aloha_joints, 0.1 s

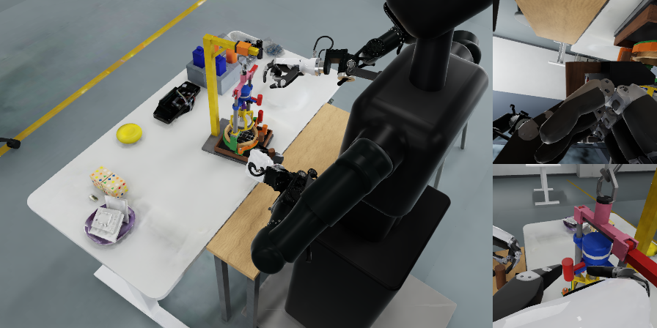R joints 58 -34 8 104 -52 -43 -22, 447 -46 282, 23 94 -27, 97 -24 2, 26, tips -15 120 192, -16 174 200, -26 128 150, -48 134 143, -69 139 137. L joints -21 40 -21 -118 75 35 34, 317 87 164, 19 -95 -24, 95 24 -20, 19, tips 57 136 191, 60 178 200, 60 135 146, 80 139 136, 101 145 128. Camera -145 775 1143, 40 -48 -78, -77 -64 0
[-0.366, 0.700, -0.366, -2.067, 1.317, 0.617, 0.594, 0.20, 0.057, 0.136, 0.191, 0.060, 0.178, 0.200, 0.060, 0.135, 0.146, 0.080, 0.139, 0.136, 0.101, 0.145, 0.128, 1.011, -0.599, 0.144, 1.818, -0.912, -0.756, -0.387, 0.27, -0.015, 0.120, 0.192, -0.016, 0.174, 0.200, -0.026, 0.128, 0.150, -0.048, 0.134, 0.143, -0.069, 0.139, 0.137]

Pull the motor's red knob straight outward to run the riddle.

[-0.366, 0.700, -0.366, -2.067, 1.317, 0.617, 0.594, 0.00, 0.057, 0.136, 0.191, 0.060, 0.177, 0.200, 0.060, 0.135, 0.146, 0.080, 0.139, 0.136, 0.101, 0.145, 0.128, 0.955, -0.577, 0.166, 1.807, -0.938, -0.758, -0.384, 0.32, -0.015, 0.121, 0.192, -0.016, 0.174, 0.200, -0.026, 0.128, 0.150, -0.048, 0.134, 0.143, -0.069, 0.139, 0.137]
